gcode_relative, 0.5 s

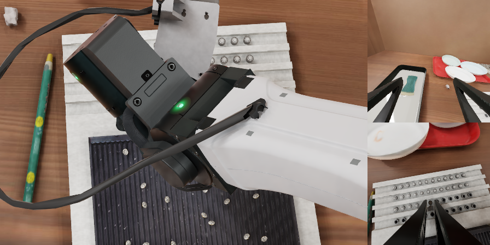R 289 -31 38, 59 -5 -81, -8 -100 0, 15. L 243 265 178, 100 5 -9, 6 -99 11, 95. Camera 4 8 730, 33 -7 -94, 1 -100 7

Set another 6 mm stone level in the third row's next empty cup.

T1 G91 G1 X-21.8 Y6.0 Z21.8 A-0.1 B-2.7 C-4.8 S14.5
